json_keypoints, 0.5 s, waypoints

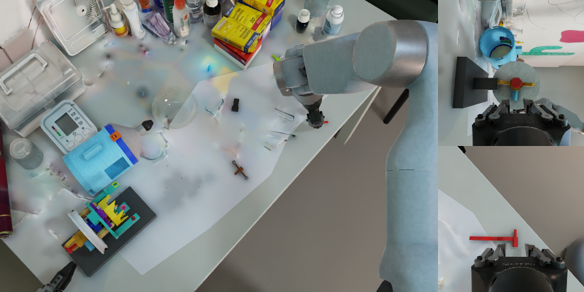R 414 -492 36, -14 -22 -96, -87 50 1, 35. L 440 185 121, 38 -92 -2, 1 -1 100, 25. Camera 126 24 1280, 28 -21 -94, -59 -81 0
{"right": {"points": [430.9, -465.4, 151.5, 437.9, -505.8, 35.4, 390.6, -478.5, 36.0]}, "left": {"points": [394.7, 295.8, 123.3, 440.7, 184.6, 143.7, 440.2, 185.2, 98.8]}}

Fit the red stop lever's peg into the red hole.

{"right": {"points": [429.3, -467.7, 137.8, 436.5, -507.5, 21.5, 389.0, -479.9, 22.1]}, "left": {"points": [394.8, 295.9, 123.4, 440.7, 184.5, 144.1, 440.2, 185.2, 98.4]}}
